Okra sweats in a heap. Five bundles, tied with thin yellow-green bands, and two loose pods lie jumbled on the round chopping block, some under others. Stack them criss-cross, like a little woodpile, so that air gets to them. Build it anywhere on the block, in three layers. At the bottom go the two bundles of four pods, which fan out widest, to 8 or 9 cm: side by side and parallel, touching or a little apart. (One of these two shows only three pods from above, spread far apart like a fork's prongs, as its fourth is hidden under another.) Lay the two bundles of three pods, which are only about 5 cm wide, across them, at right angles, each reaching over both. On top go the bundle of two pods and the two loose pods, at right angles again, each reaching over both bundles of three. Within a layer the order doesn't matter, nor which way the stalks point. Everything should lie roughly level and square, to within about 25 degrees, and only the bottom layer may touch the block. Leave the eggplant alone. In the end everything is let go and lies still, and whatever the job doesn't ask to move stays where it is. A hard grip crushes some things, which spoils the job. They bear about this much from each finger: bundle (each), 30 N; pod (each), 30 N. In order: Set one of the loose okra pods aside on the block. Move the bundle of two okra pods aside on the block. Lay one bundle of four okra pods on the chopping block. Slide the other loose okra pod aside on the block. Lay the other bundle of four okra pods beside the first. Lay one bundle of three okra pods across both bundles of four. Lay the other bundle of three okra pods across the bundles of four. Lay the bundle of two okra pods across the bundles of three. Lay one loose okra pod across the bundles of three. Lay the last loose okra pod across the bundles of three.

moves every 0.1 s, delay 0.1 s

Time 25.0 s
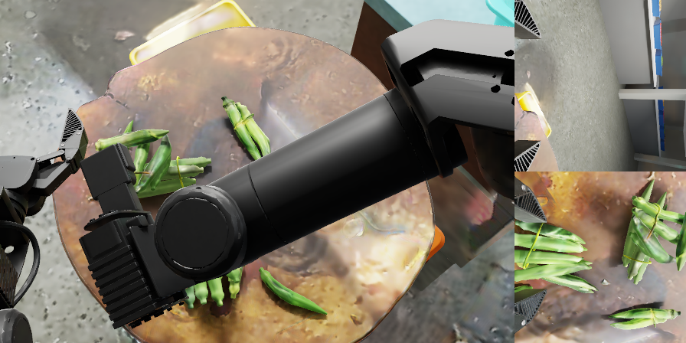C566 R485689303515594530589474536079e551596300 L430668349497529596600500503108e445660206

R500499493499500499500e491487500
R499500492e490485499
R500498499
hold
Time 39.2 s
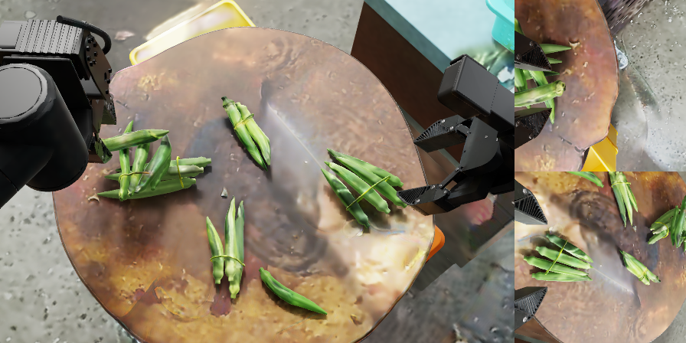C566 R551675327454586519539500592074e635584261 L449690345499599510505490599046e419616262

L499506502
L500506502
L501508501499501500500
L501509500
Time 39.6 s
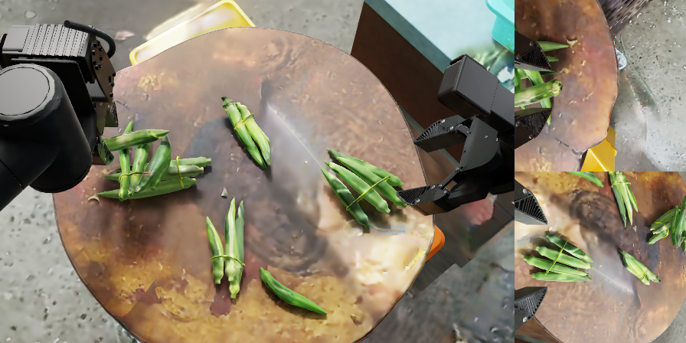C566 R551675327454586519539500592074e635584261 L449693346498600510505490599046e420615263

L500508500
L501508499
L501508500499500500500
L501507500
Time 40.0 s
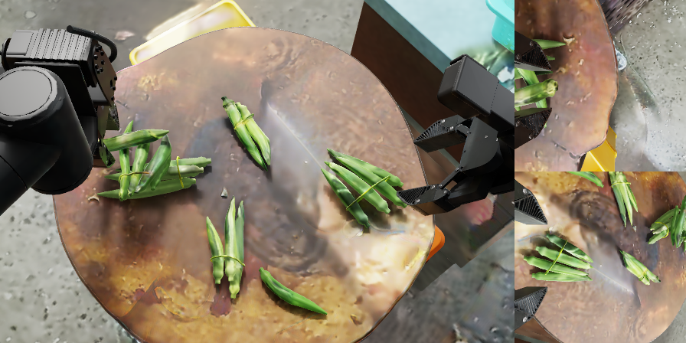C566 R551675327454586519539500592074e635584261 L448696347498600509505491599046e421616263

L501504500
L501502499
L502501499
L502500499
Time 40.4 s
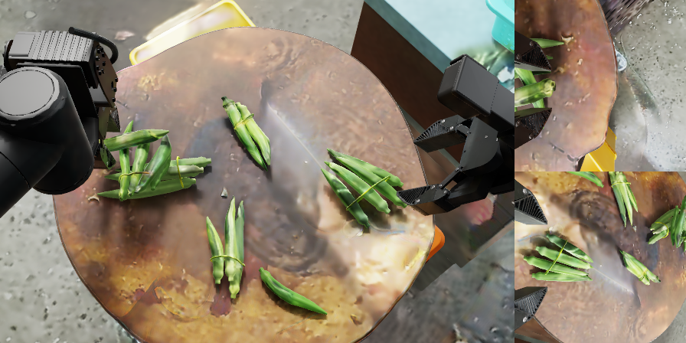C566 R551675327454586519539500592074e635584261 L448696347498600509505491599046e422616263

hold
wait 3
L500500500500500500494
L500500500500500500494
L500500500500500500488
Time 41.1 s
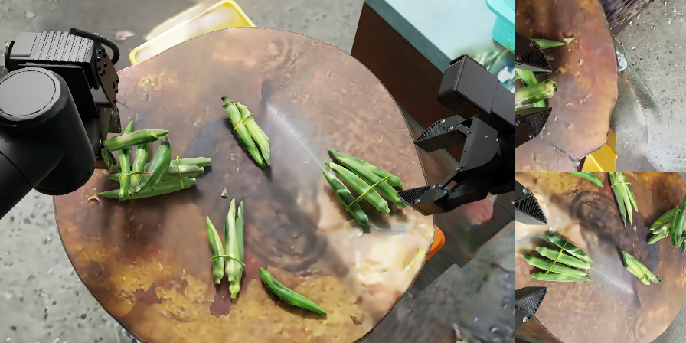C566 R551675327454586519539500592074e635584261 L449697346498600509505491599041e422617263

L500500500500500500488
L500500500500500500488
L500500500500500500488
L500500500500500500488
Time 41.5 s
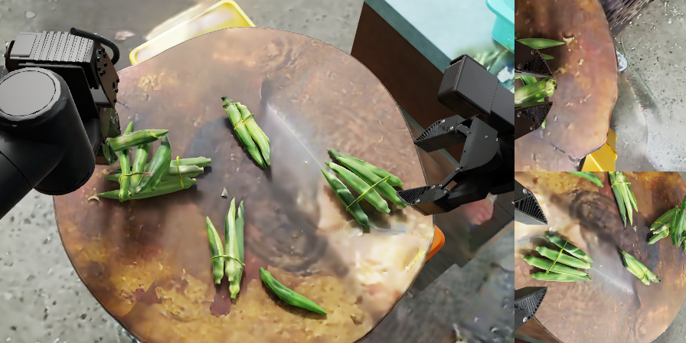C566 R551675327454586519539500592074e635584261 L449697346498600509505491599029e422617263

L500500500500500500488
L500500500500500500488
L500500500500500500494
L500500500500500500494
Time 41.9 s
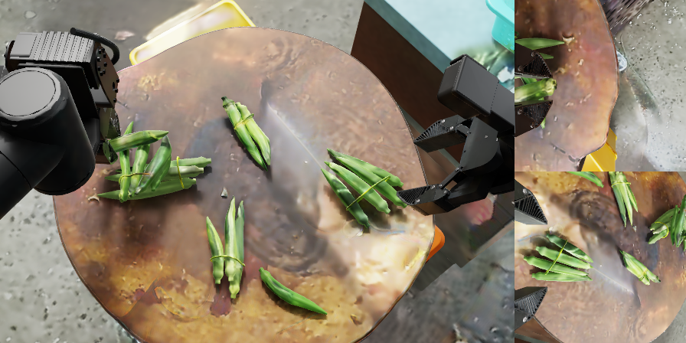C566 R551675327454586519539500592074e635584261 L449697346498600509505491599028e422616263

L500489500500500500494
L500478500500500500504
L500463502
L499455503501500500504
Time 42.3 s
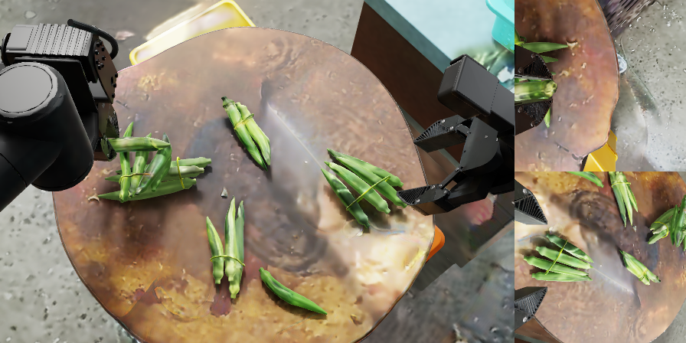C566 R551675327454586519539500592074e635584261 L449689345498600507506493600023e420614263

L499469505501500500504
L500500500
L500500500500500500504
L500496500
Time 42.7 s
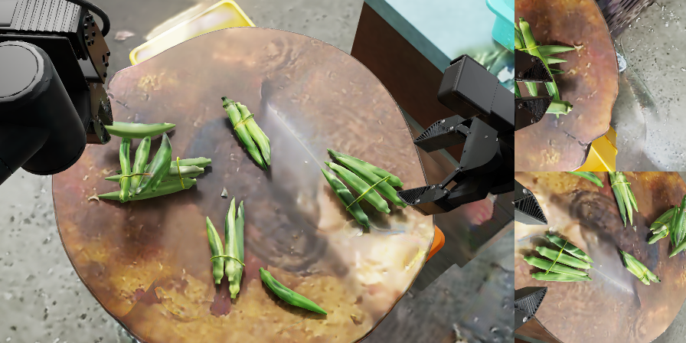C566 R551675327454586519539500592074e635584261 L449684345498600507506493600017e419611264

L499494504501500500504
L499498502500500500504
L500498501
L500498501501500500504
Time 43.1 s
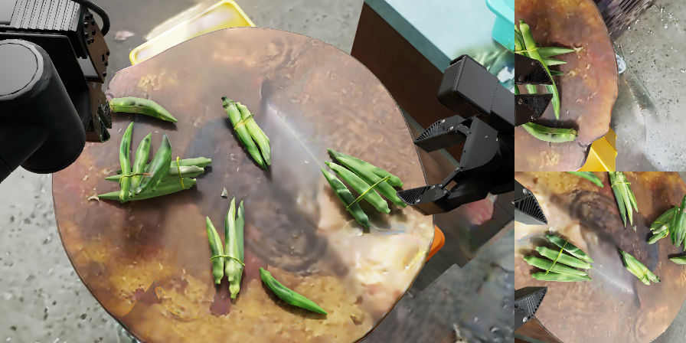C566 R551675327454586519539500592074e635584261 L449682346498600508506493600010e419611264

L500499501
L499499501500500500504
L499500501500500500504
hold
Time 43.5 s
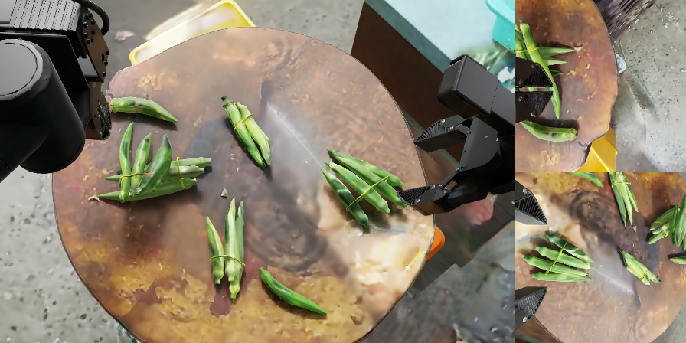C566 R551675327454586519539500592074e635584261 L449682346498600508506492600004e419611264

L500499501500500500504
hold
L500500500500500500504
hold
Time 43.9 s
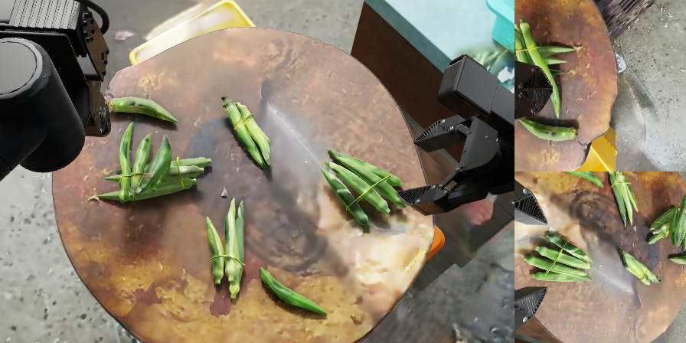C566 R551675327454586519539500592074e635584261 L449682346498600508506492600000e419611264

hold
L502501498500504500540
L504501497500509501540
L505503495499514502540
L506503494499518502540
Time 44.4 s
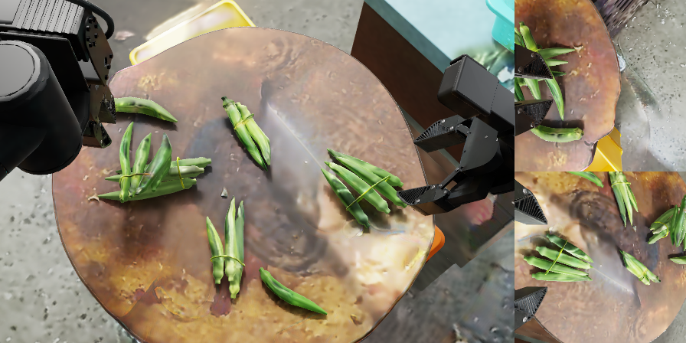C566 R551675327454586519539500592074e635584261 L451682345498600508518493598038e418610263

L506503493499519502540
L507503493499519502540
L507503493500519502530
L506503494500519502517
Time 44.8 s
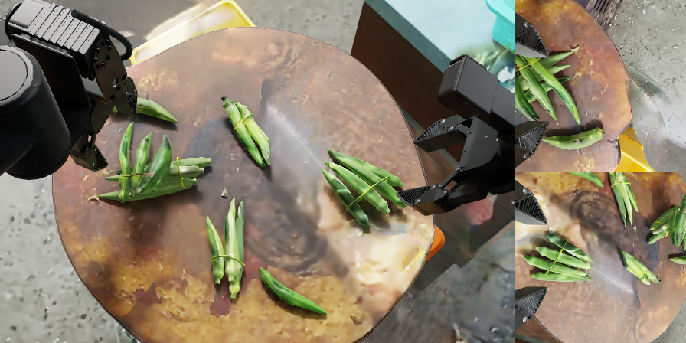C566 R551675327454586519539500592074e635584261 L454683342498600508546494589086e416609262

L506503493500519503507
L506503494500519503500
L506503493500520502500e498490502
L505503494500519502500e498489503
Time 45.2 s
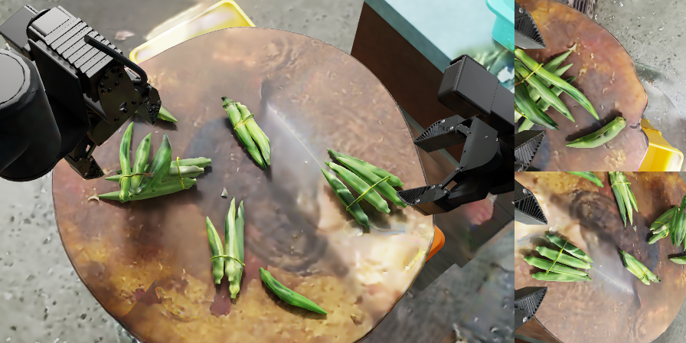C566 R551675327454586519539500592074e635584261 L458685339498600509570495571093e415607262

L504503494500518503500
L506504494501519503500
L507503494501518502500
L505502495500515502500
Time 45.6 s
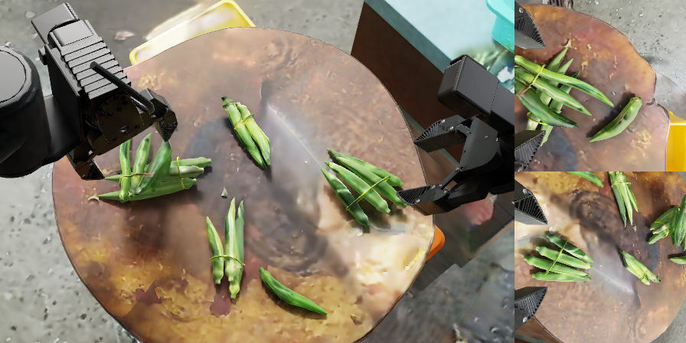C566 R551675327454586519539500592074e635584261 L461686337497599511587497550093e415604263

L503502497500512502500
L504502497501511501500
L504503496501512501500
L505503495500513502500e502490504
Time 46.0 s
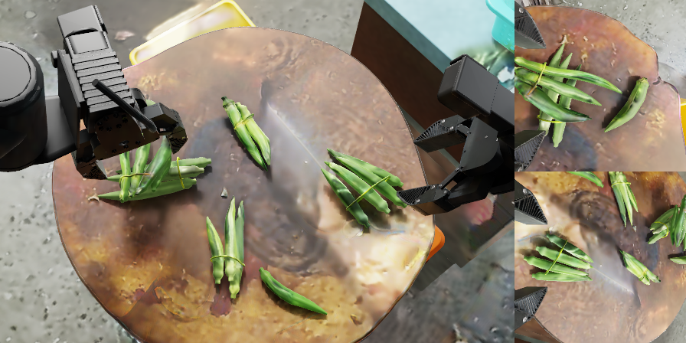C566 R551675327454586519539500592074e635584261 L463686335498599512594498533093e415603264

L502501497500507501500e502491504
hold
hold
hold
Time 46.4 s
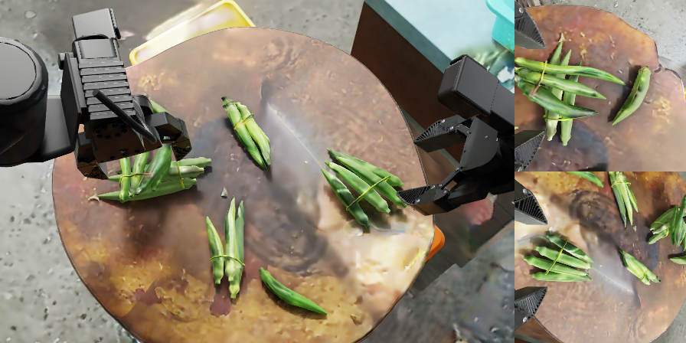C566 R551675327454586519539500592074e635584261 L463686335498599513596499527093e416601265

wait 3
L500503502500498501507
L500505504499496502507
L501507504499496502506
L500507503499496501500
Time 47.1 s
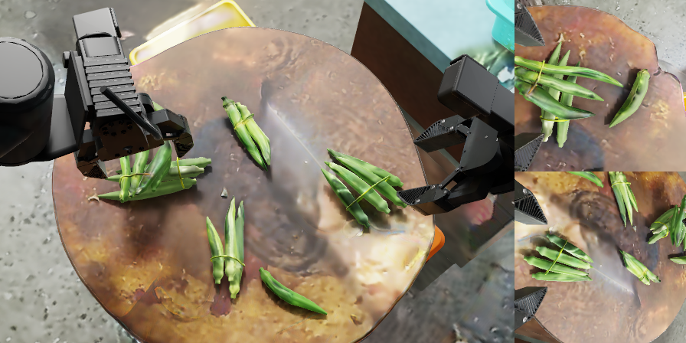C566 R551675327454586519539500592074e635584261 L463688336496599512595500531099e417601266

L499507501
L500508500
L500509500
L500509501500499501500
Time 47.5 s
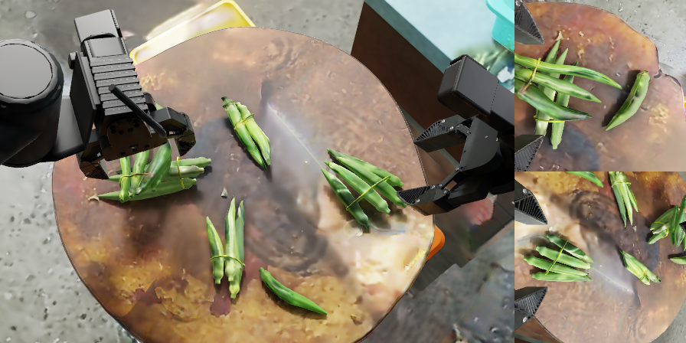C566 R551675327454586519539500592074e635584261 L463690337495599511594501533100e418602266

L500509501e504498503
L500509500e504498503
L498507501
L499507502500499501500
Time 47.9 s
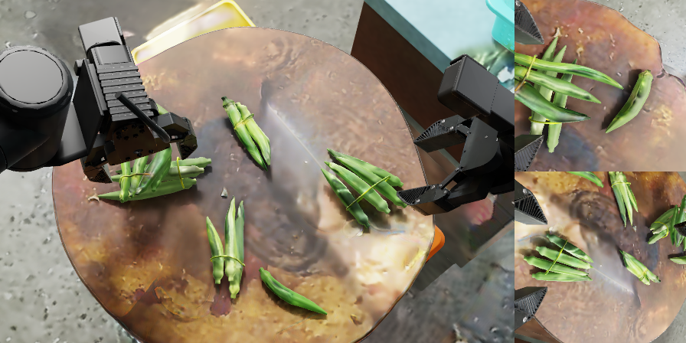C566 R551675327454586519539500592074e635584261 L463693337494599511594501534100e420602267

L500508501
L499509500
L499509501
L500509501499499500500
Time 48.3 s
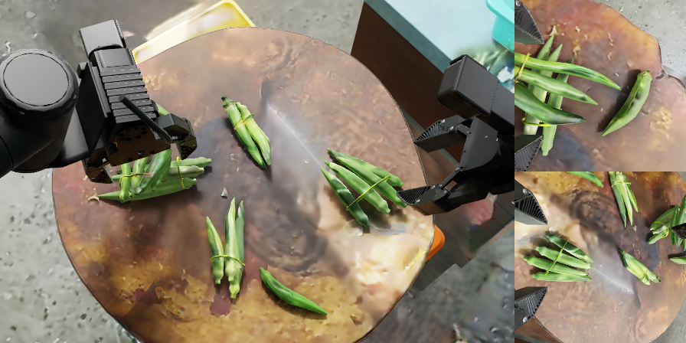C566 R551675327454586519539500592074e635584261 L463696338494599512594502535100e421603268

L500509500
L500507499
L500504499
L500502499
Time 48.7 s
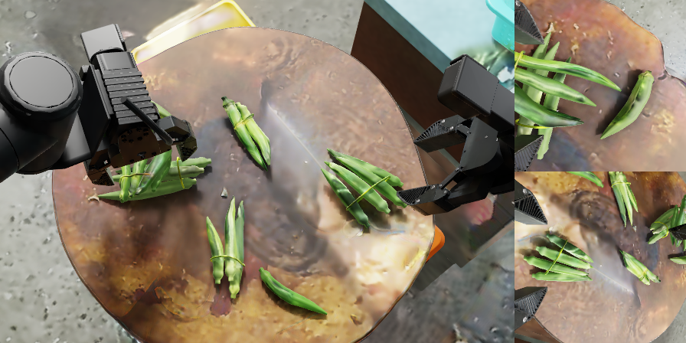C566 R551675327454586519539500592074e635584261 L463698338494599511593502536100e422604268

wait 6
L501500500500500500494
L501500500500500500494
L500500500500500500488
L500500500500500500488
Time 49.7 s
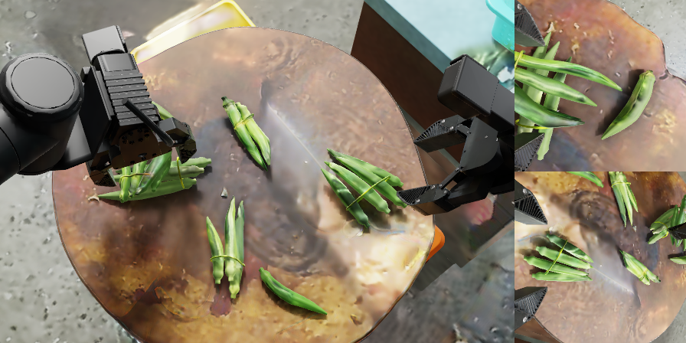C566 R551675327454586519539500592074e635584261 L463699338494599511593502536094e422605268

L500500501500500500488
L500500501500500500488
L500500500500500500488
L500500500500500500488
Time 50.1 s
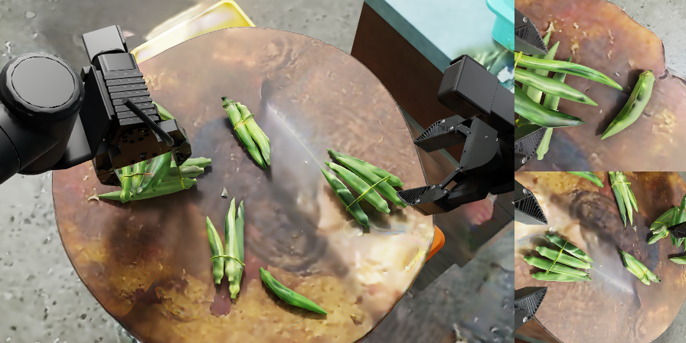C566 R551675327454586519539500592074e635584261 L463699338494599511593502536079e422605268

L500500500500500500488
L500500500500500500488
L500500500500500500488
L500500500500500500494
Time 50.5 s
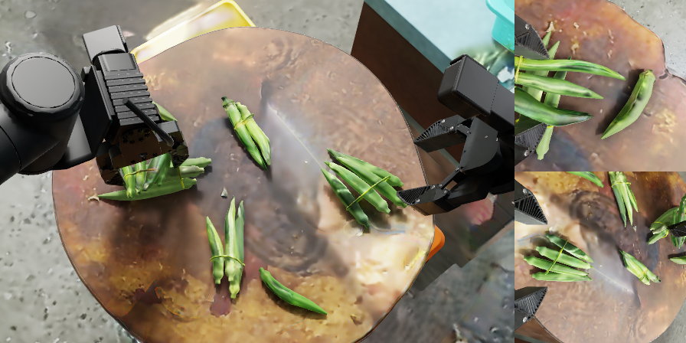C566 R551675327454586519539500592074e635584261 L463699338494599511593502536073e422605268

L500500500500500500494
L500491500500500500494
L500482500500500500504
L500469502
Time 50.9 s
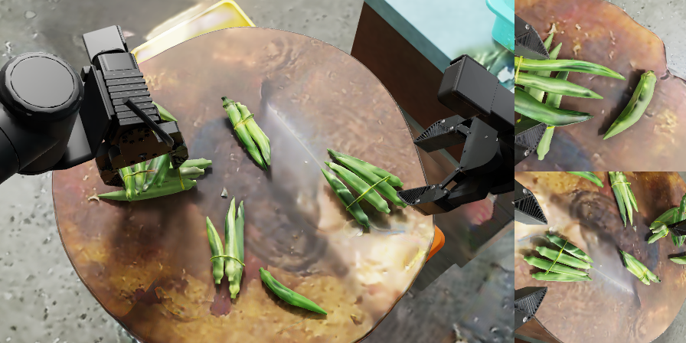C566 R551675327454586519539500592074e635584261 L463696337493599510593503535073e421603268

L500462503
L501475504
L501490504
L500498501
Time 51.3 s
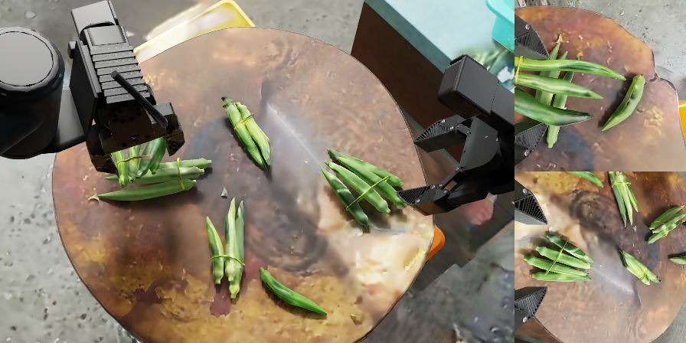C566 R551675327454586519539500592074e635584261 L463687338494599510593502536073e419600268

L500498501
L500498501
L500498501
L500498501
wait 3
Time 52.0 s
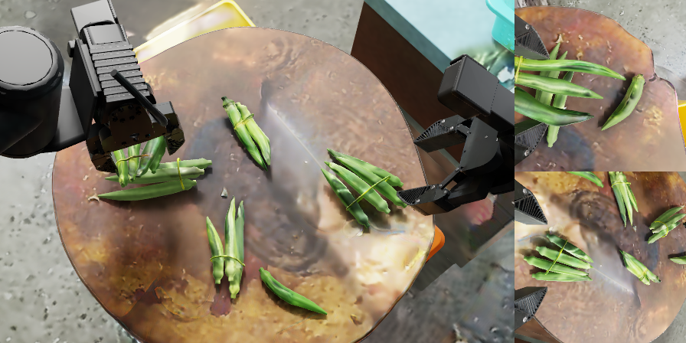C566 R551675327454586519539500592074e635584261 L463687338494599511593502536073e419599268

hold
L504500498501504501500
L509501497502509501500
L515502495502515500500
L517503493502518501500
L519502493503519501500
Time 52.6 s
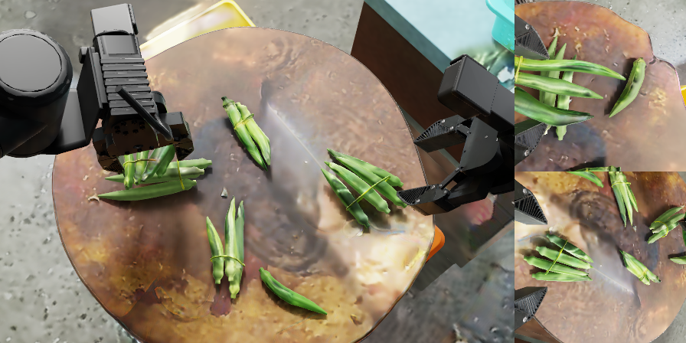C566 R551675327454586519539500592074e635584261 L468687336495599515598502518073e419599268

L520502492503520500500
L519503492503520500500
L519503492503519500500
L520502492502519500500
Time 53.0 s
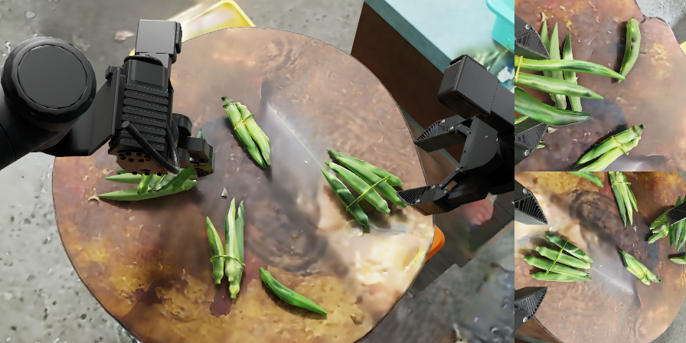C566 R551675327454586519539500592074e635584261 L476688333501598520599501489073e420597269

L520502492502520500500
L519502493503520500500
L519503492503519499500
L520503492502519499500e503504501
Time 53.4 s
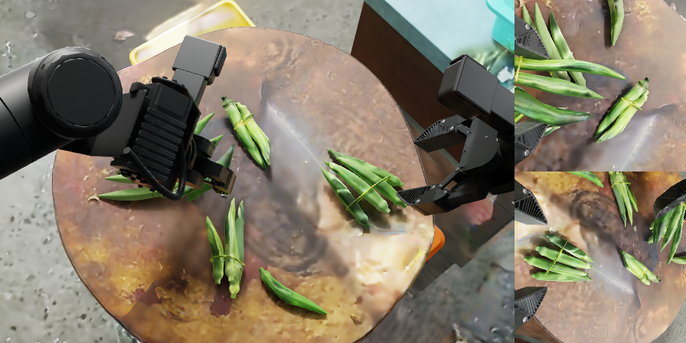C566 R551675327454586519539500592074e635584261 L483688330508597523592501461073e422597270

L520502492502520499500
L523502491502520498500
L521502491502519498500
L521501492502519498500
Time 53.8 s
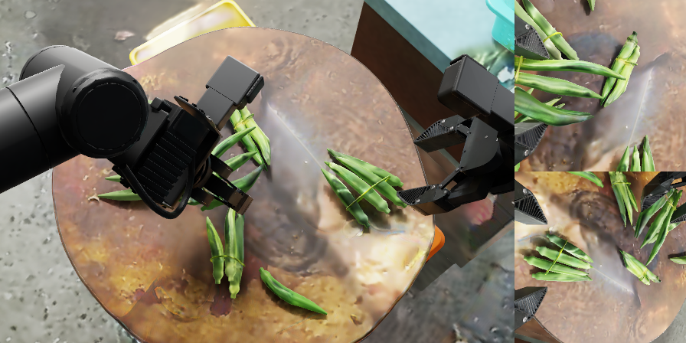C566 R551675327454586519539500592074e635584261 L491689327517596523577501437073e423597270

L520501492502520498500
L520502491502520498500
L519503491502519498500
L520503491501519498500
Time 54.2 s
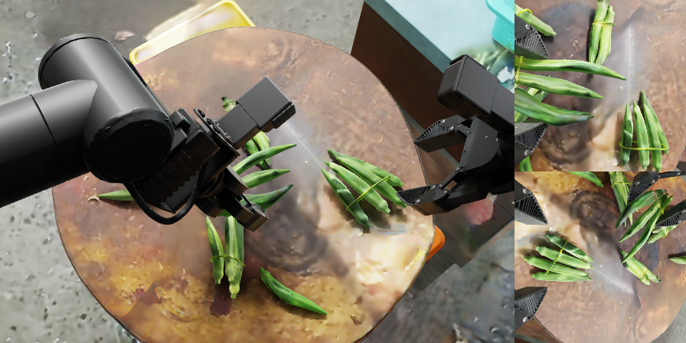C566 R551675327454586519539500592074e635584261 L499690324527594519556501417073e424595271

L519503491501520498500
L519502492501520498500e503500502
L518503491501519498500e503501502
L521503490500519497500
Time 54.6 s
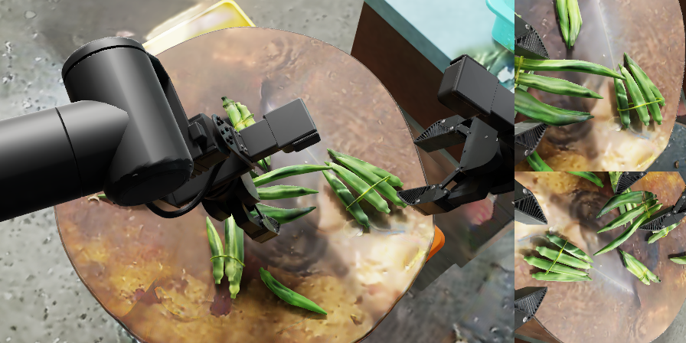C566 R551675327454586519539500592074e635584261 L507690320535593512531501405073e426594272

L519504489500520497500
L518503492501519497500
L517504492500519498500
L517504492500519498500
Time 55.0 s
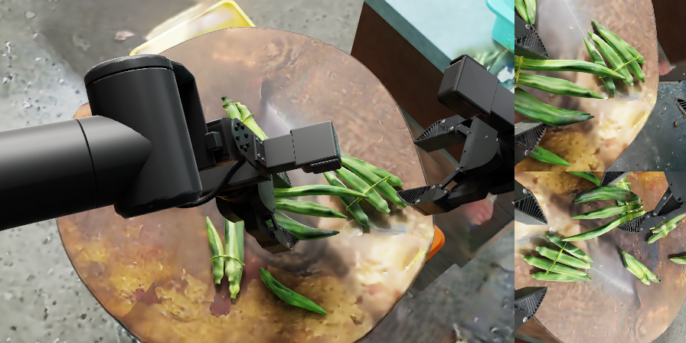C566 R551675327454586519539500592074e635584261 L517691316542591499498500400073e430594274

L517504493500519498500e510507503
L516504492499519498500e511511503
L520504491499519497500
L519509492499519497500
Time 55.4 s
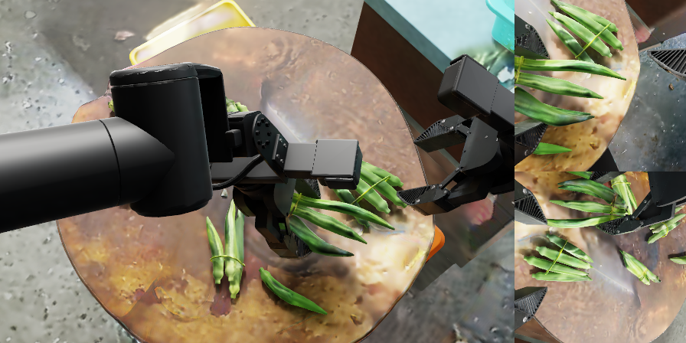C566 R551675327454586519539500592074e635584261 L523691313543589488473500404073e434596275

L517515491499519498500
L510521494499511499500
L504522497499504500500e508524497
L500520497e504524495
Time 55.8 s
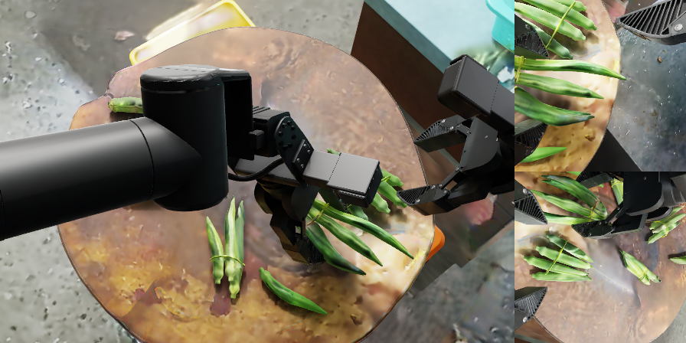C566 R551675327454586519539500592074e635584261 L527697311542589480456500410073e440601276

L504515496499501499500
L502512498
L502510498499501499500
L501510497
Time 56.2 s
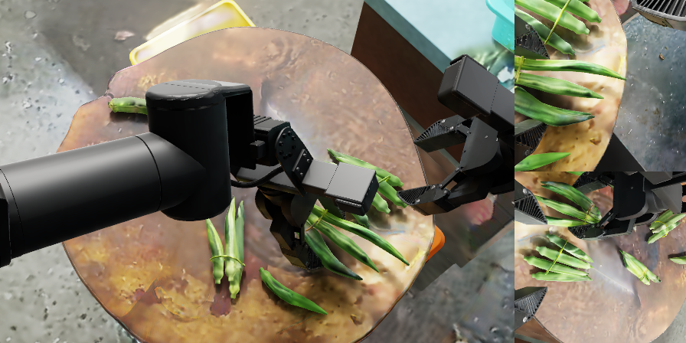C566 R551675327454586519539500592074e635584261 L528702311543588479455500410073e442607275

L500510497499502501500
L501510497e503515496
L501510498e501516495
L503506497
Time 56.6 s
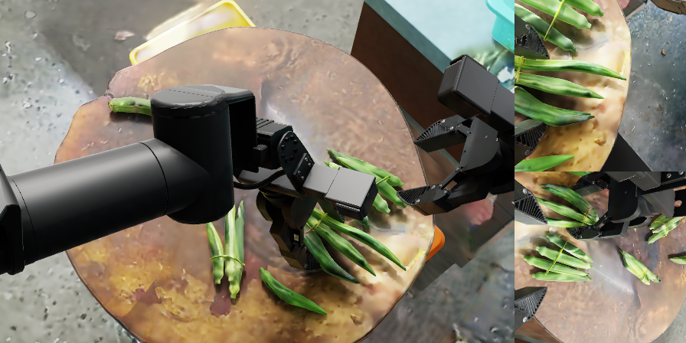C566 R551675327454586519539500592074e635584261 L528706310542588478454499411072e443610274

L501502498
hold
hold
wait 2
R500500500500500500494 L500500499500501499514
